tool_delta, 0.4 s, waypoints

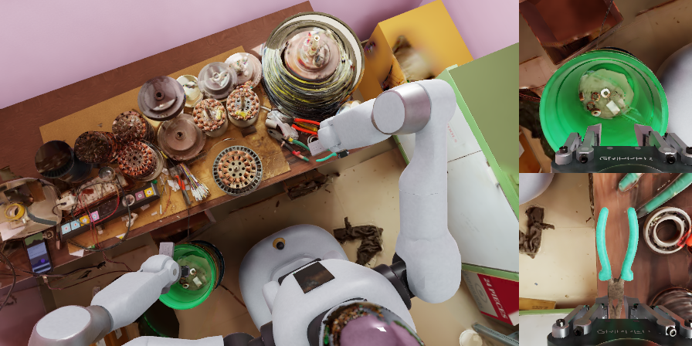R 297 1260 295, 27 96 10, -34 0 94, 18. L -285 1318 -145, -1 100 -9, 100 1 -1, 40. Camera 1735, 0 99 16, 100 0 0

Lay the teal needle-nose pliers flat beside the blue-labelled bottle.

R494502524500500500482 L500500500500500500501
